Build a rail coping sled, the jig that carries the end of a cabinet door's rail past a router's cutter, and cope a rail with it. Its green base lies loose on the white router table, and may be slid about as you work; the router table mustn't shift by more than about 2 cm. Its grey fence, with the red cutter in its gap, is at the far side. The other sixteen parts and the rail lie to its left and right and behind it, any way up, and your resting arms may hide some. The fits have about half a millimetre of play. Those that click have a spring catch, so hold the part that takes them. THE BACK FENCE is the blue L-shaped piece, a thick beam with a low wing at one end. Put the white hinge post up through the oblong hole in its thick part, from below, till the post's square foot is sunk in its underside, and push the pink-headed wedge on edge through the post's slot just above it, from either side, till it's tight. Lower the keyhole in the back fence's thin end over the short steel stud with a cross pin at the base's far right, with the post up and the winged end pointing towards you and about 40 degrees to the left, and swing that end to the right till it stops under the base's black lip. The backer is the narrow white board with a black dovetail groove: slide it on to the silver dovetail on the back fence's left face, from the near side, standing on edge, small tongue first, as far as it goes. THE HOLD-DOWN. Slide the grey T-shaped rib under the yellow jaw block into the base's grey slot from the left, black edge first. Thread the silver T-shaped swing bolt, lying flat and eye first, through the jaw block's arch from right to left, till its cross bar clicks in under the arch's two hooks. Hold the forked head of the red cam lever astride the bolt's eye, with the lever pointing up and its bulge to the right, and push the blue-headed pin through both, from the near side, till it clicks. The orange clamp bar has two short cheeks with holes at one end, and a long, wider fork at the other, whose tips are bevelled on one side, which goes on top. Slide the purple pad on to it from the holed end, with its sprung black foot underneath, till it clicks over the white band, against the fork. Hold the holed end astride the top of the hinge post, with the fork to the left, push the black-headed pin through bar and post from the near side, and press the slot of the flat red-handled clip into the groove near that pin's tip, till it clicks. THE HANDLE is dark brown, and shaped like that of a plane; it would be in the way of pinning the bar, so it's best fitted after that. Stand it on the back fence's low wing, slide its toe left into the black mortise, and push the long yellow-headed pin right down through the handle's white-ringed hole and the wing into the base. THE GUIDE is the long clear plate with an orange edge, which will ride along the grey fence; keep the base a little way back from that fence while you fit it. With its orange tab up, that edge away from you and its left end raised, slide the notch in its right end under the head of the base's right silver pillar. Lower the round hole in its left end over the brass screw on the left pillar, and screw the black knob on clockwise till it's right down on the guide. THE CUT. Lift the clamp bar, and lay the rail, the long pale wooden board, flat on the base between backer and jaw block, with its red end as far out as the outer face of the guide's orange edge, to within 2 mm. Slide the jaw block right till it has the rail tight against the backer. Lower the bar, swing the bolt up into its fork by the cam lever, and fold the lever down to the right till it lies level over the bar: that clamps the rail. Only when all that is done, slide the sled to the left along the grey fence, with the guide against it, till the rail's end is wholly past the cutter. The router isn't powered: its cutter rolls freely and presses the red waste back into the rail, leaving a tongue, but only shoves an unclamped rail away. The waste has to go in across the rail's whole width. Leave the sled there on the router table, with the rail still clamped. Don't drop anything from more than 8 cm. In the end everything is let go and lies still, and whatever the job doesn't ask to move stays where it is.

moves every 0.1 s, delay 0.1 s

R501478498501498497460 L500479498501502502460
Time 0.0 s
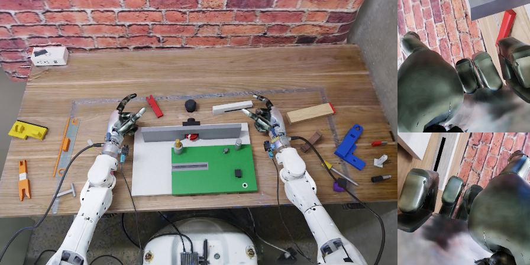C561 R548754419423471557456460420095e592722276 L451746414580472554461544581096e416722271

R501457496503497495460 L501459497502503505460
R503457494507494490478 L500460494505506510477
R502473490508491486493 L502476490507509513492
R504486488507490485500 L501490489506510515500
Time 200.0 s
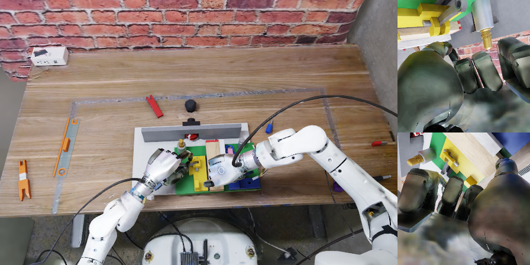C561 R519754347497600500600503502053e614695294 L495758365572559536511439579000e421727241

R495505497501498498500
R495503498
R497501499
Re501495503
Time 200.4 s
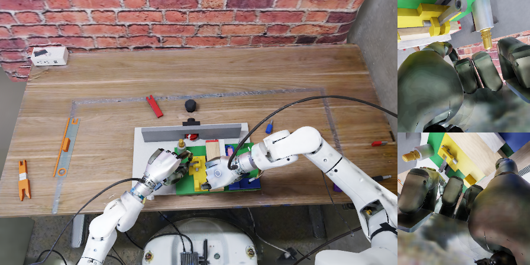C561 R517755346499600500600501504053e613695295 L495758365572559536511439579000e421727241

Re501495503
hold
hold
hold
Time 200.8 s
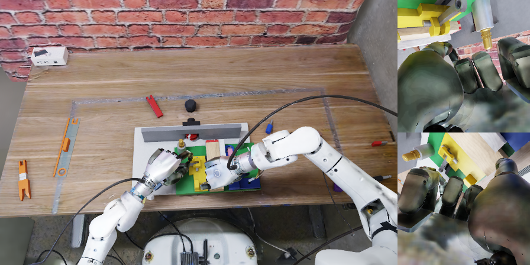C561 R517755346499600501600501504053e614694296 L495758365572559536511439579000e421727241

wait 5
R500503500
R500506500500499500500
R500508499
R500509498
R500509498e501498501
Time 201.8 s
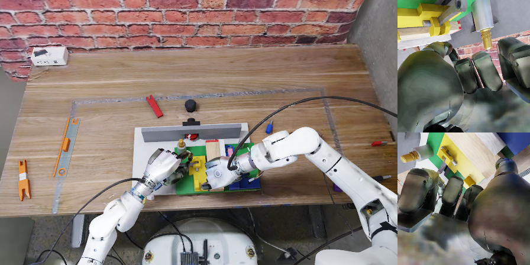C561 R517757347499600501600501505053e614694296 L495758365572559536511439579000e421727241

R500508498e501496502
R501508499
R500508499
R500508499
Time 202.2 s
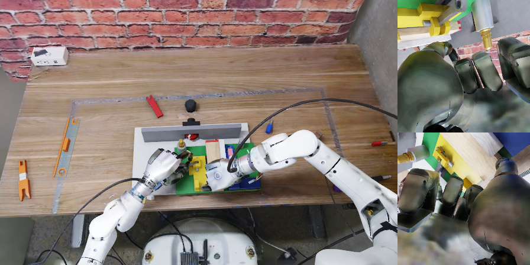C561 R518760347499600501600501505053e614694295 L495758365572559536511439579000e421727241

R499506499499500499500
R499506499
R499507499
R500508499e501498501
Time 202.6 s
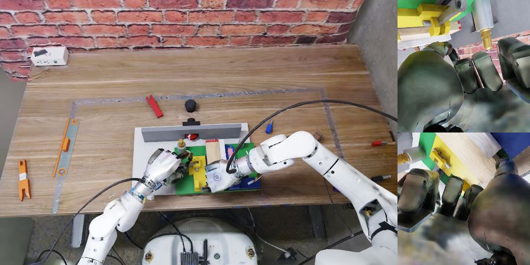C561 R518762347500600501600500505053e613695295 L495758365572559536511439579000e421727241

R499509498e501498501
R501506499
R501506499
R500507500
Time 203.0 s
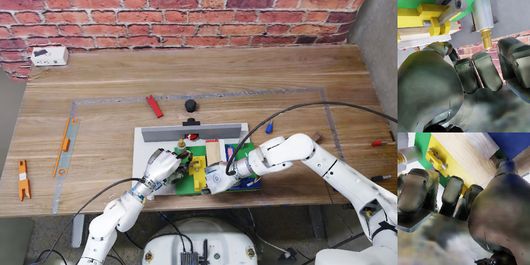C561 R517765346500600501600500506053e613695296 L495758365572559536511439579000e421727241

R500507499
R499505499
R499504499
R500504499
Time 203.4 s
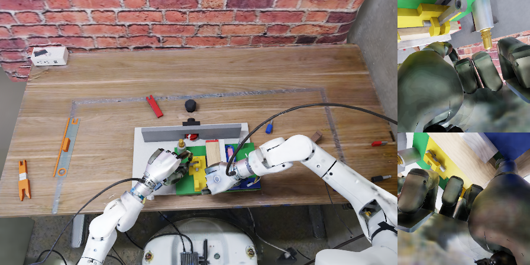C561 R518767347500600501600500506053e613695295 L495758365572559536511439579000e421727241

R500504499
R500505499
R500504499499500500495
R500500500500500500495
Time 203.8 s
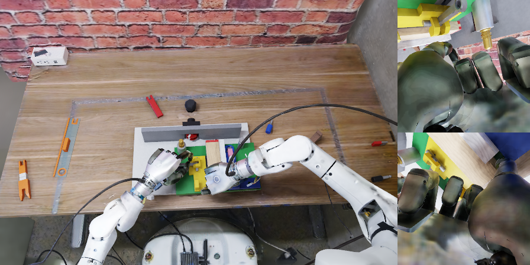C561 R517767347500600501600500506053e613695295 L495758365572559536511439579000e421727241

R500500500
hold
hold
R500500500500500500460
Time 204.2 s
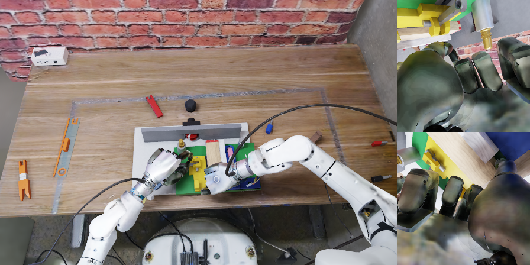C561 R517767347500600501600500506051e613696295 L495758365572559536511439579000e421727241

R500500500500500500460
R500500500500500500460
R500500500500500500460
R500500500500500500460
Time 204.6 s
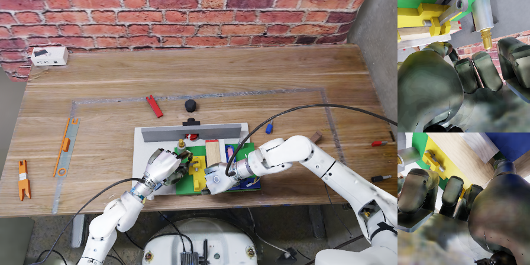C561 R517767347500600501600500506046e613696295 L495758365572559536511439579000e421727241

hold
hold
hold
hold
R500500501
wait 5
R500500501500500500514
R500500500500500500514
R500500500500500500510
hold
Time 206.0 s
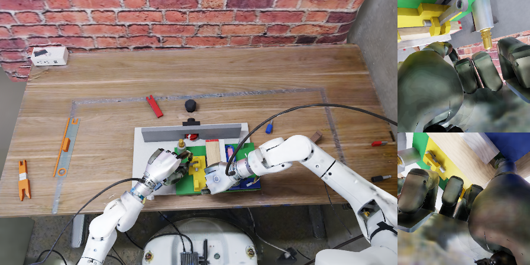C561 R517767347500600501600500506051e613696295 L495758365572559536511439579000e421727241

hold
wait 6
R500493500
R500485500
R501481501
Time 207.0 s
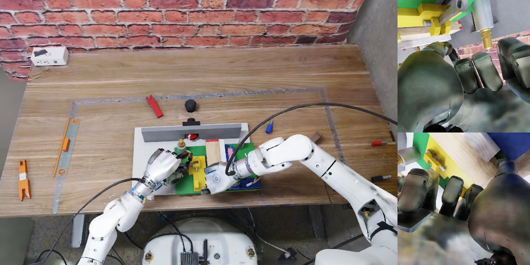C561 R517766347500600500600500506052e613695296 L495758365572559536511439579000e421727241

R501480502
R501481502
R501481502
R518477508499506503500
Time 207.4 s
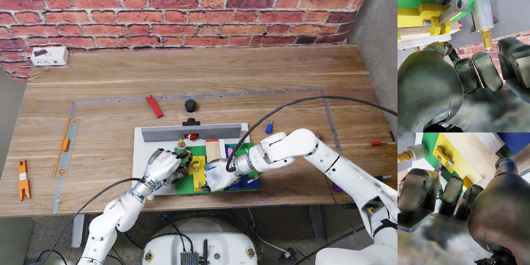C561 R517759346500600500600500506052e615691296 L495758365572559536511439579000e421727241

R535472514498512507500
R545472519497516508500
R544472516497515508500
R544473516497515508500
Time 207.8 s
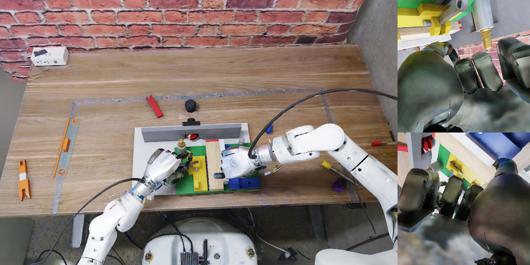C561 R529747351489599496599510490052e623682289 L495758365572559536511439579000e421727241

R544473516497515508500
R544474516497515508500
R545474516497515507500
R545475516496515507500e506476479
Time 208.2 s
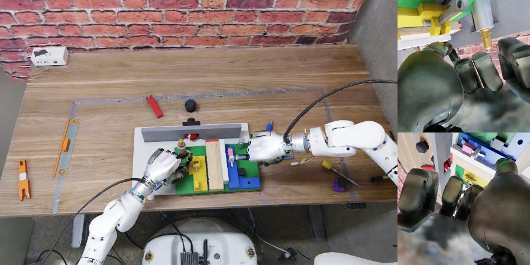C561 R545736358476597495593522469052e630670279 L495758365572559536511439579000e421727241

R544474515496515508500e503492480
R544474515496515508500
R545473515497516508500
R545473516497516508500e501504485
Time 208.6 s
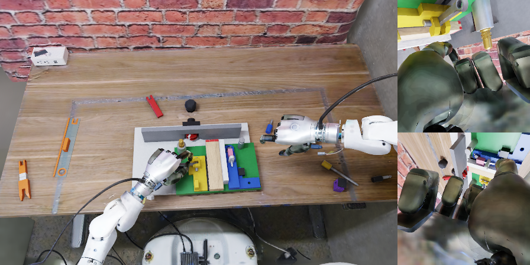C561 R561725364463593495581530449052e632665272 L495758365572559536511439579000e421727241

R544474514496515508500e500509489
R527483509498509505500
R511494504500503501500
hold
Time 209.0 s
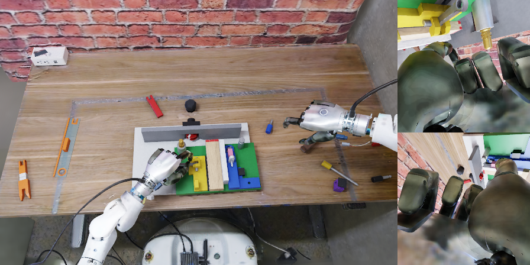C561 R575716369455589498569533436052e632666268 L495758365572559536511439579000e421727241

hold
hold
L502502500501506499500
L503505500503512500500
L501506503503511501500
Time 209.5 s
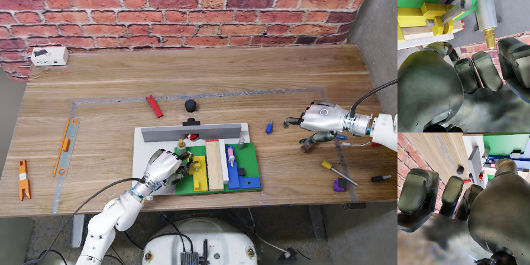C561 R575716369455589498569533436052e632666268 L496758364574558533515438577000e420727244

L501505504503511501500
L503506502503513501500
L502505504502510501500
L501501505501504501500
